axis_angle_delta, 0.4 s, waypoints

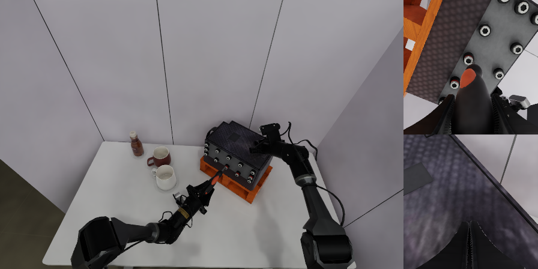R 492 -209 265, 71 30 -64, 39 -92 -1, 0. L 325 -18 177, 79 -61 7, 25 42 87, 32. Camera -66 8 901, 68 2 -74, 6 -100 3

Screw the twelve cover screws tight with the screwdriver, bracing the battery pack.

right position: -0.1 0.0 -0.8; rotation: -0.31 0.92 0.24 1.6
left position: -0.1 0.2 -0.6; rotation: 0.66 0.75 0.00 1.3; gripper: 0.0
